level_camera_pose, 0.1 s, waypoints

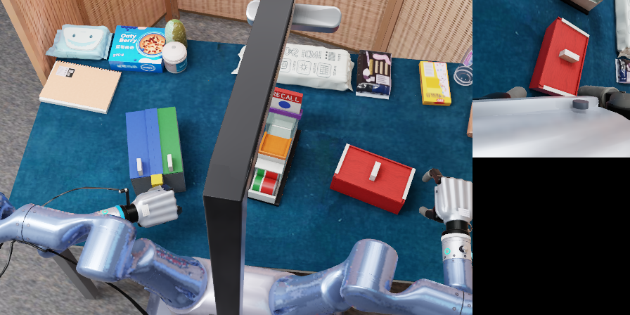R 441 1241 587, -42 78 47, 12 -46 88, 57, tips -23 68 136, -29 143 136, -29 83 76, -47 87 73, -63 88 64. L -191 1368 610, -4 96 28, 99 0 15, 18, tips 32 89 131, 37 127 130, 36 85 76, 53 87 71, 71 91 66. Camera 1463, 0 87 48, 100 0 0
R610810397458578547512454588057t500500500i500500500m500500500r500500500l500500500 L452842402496596528599500515018t500500500i500500500m500500500r500500500l500500500

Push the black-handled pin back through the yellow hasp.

R610810397457577547512454588064t500501500i500499500 L451842407496596528599500514000
